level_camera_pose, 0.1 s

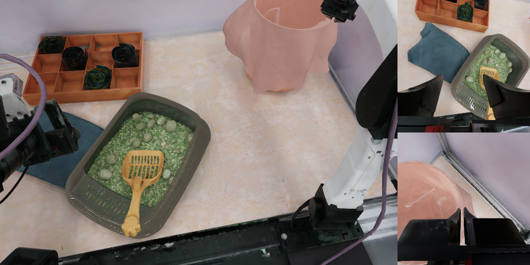R 348 463 644, 38 66 65, 83 7 -55, 4. L -303 508 307, -3 56 83, 97 -19 17, 89. Camera 716, 0 85 53, 100 0 0
R587616411538566565583507445004 L424627327497556583597481517089

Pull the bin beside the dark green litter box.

R587620412536568564584506446000
